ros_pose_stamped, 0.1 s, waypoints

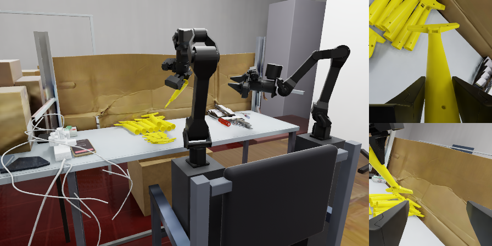R 292 -22 231, 66 74 11, 68 -65 33, 59. L 311 233 222, 53 -16 -83, 49 -75 45, 23. Camera -707 684 380, 87 -40 -28, -42 -91 0
right_pose: {position: {x: 0.2918, y: -0.0224, z: 0.2310}, orientation: {x: -0.553, y: -0.373, z: -0.721, w: 0.186}}
right_gripper: {position: 0.0592}
left_pose: {position: {x: 0.3113, y: 0.2334, z: 0.2221}, orientation: {x: 0.905, y: 0.315, z: 0.233, w: 0.168}}
left_gripper: {position: 0.0231}

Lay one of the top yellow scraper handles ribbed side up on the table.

right_pose: {position: {x: 0.2784, y: 0.0383, z: 0.2238}, orientation: {x: -0.443, y: -0.434, z: -0.752, w: 0.221}}
right_gripper: {position: 0.0527}
left_pose: {position: {x: 0.2810, y: 0.1809, z: 0.2582}, orientation: {x: 0.878, y: 0.388, z: 0.107, w: 0.259}}
left_gripper: {position: 0.0121}
